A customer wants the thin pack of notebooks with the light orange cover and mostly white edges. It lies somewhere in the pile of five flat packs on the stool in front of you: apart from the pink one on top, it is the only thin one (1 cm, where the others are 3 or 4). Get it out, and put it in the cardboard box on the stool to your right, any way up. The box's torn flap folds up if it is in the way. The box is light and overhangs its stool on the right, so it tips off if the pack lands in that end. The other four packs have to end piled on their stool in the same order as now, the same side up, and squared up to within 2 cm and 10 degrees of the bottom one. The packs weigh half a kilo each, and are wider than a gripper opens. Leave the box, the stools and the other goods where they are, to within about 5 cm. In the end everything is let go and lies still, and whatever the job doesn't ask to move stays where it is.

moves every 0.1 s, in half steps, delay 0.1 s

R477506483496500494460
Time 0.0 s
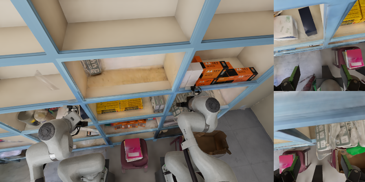C556 R584719372497587549600501505087e578677221 L408722337497589546600502503088e435708199

R454512465493498486460 L502500500
R431518448491498479460 L504500500
R438514453495498484462
R433514446497498484478 L508498498498500500500
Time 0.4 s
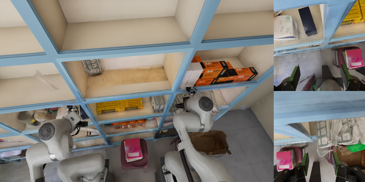C556 R578722369504590544599493507046e577678221 L408722337497589546600502503088e436708199

R431518440497498484485 L510498497
R421522434497498482500 L514498497496500500500e510494503
R435518442499500486500 L514498497e512494505
R435526446499498486500 L520496495494498500500
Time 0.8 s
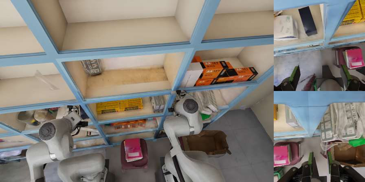C556 R569724363511591541598484509032e577680218 L408722337497589545600502502088e436708199

R435534450499498484500 L522494495494498500500
R427544450497496482500 L524494493492498500500
R440536459499498486500 L522492495494498498500
R440542463499496486500 L524490493492498498500
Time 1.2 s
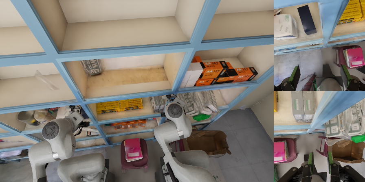C556 R559730357521590539595473512032e578683217 L410722337495590544600504503088e437708199

R440548469499496486500 L530488494492498498500
R432560468497494484500 L534486492490496497500
R443552475497496488500 L532486494492498498500
R441558477497494486500 L534486494490498497500
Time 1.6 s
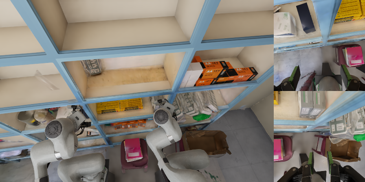C556 R552735354527588539592465515032e578683216 L412722336494591542600505504088e437707199

R437564481497494486500 L538486494488498497500
R429574480499492484500 L544486492488498497500
R439564485499494490500 L538488494490498497500
R439568481501492490500 L542492494490498497500
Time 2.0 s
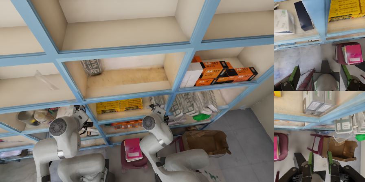C556 R544744351536584540587455518032e577681218 L417721335493592538600506505088e437706200

R439572477501490490500 L546498494488498497500
R435580472503488486500 L552500493488496499500
R447568475503490490500 L544500494488498499500
R449572471503488490500 L546500494488498499500
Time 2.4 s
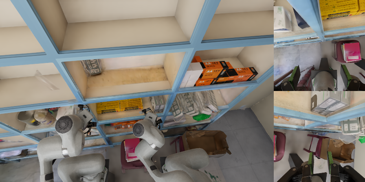C556 R537752348540581543583448522032e576677221 L421722334492593535600507505088e437704200

R452574469505488490500 L552502495488498497500
R448584463505486488500 L558504493486496497500
R458570468504488492500 L550502493488496499500
R460574464504488492500 L552506493488496499500
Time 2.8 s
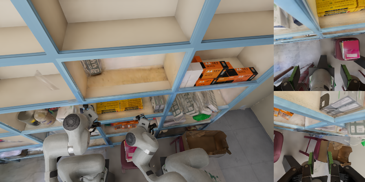C556 R530762344543575549575440526032e573675224 L427724333490595530599508507088e437702201

R462578462504486492500 L556512493488498499500
R460586458507484490500 L560518493488498499500e485466511
R470572464504488492500 L550514495488498499500
R472574466506488492500 L554520493488496499500
